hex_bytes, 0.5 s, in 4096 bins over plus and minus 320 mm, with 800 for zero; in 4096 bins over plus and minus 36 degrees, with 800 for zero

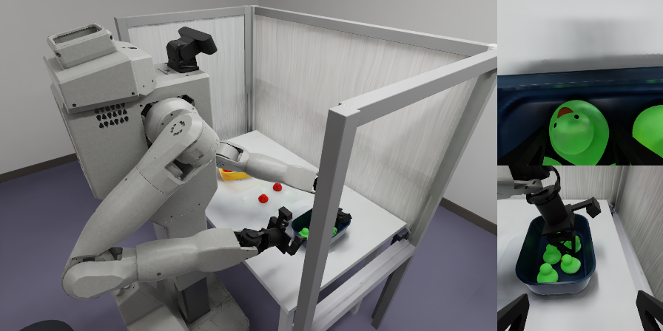R 161 780 729, 77 34 54, 58 -2 -81, 89. L 347 941 889, 21 94 -28, -81 0 -58, 53. Camera 966, 0 56 83, 100 0 0

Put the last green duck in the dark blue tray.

80080080080080080002E72F85A61979B77994652C
